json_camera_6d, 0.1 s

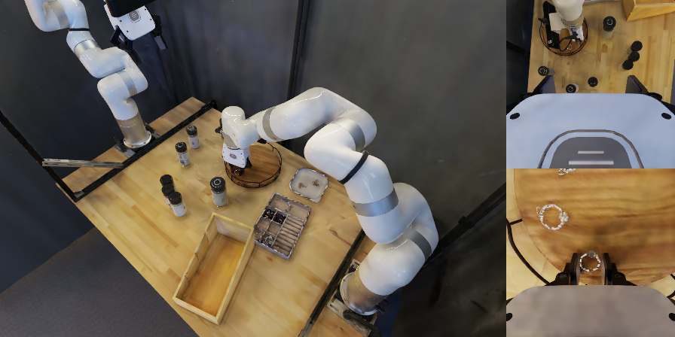R -63 8 1110, 0 64 77, 89 34 -29, 27. L -299 -334 810, 36 74 56, -56 66 -50, 89. Camera 895, 0 -64 -77
{"right": {"position": [-0.063, 0.008, 1.110], "rotation": [0.447, -0.690, 0.569, 0.894, 0.342, -0.289], "gripper": 0.027}, "left": {"position": [-0.299, -0.334, 0.810], "rotation": [0.743, 0.133, -0.656, -0.562, 0.657, -0.503], "gripper": 0.089}}

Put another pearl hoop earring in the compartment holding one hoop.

{"right": {"position": [-0.063, 0.006, 1.107], "rotation": [0.448, -0.690, 0.569, 0.894, 0.342, -0.288], "gripper": 0.045}, "left": {"position": [-0.299, -0.334, 0.810], "rotation": [0.743, 0.133, -0.656, -0.562, 0.657, -0.503], "gripper": 0.089}}
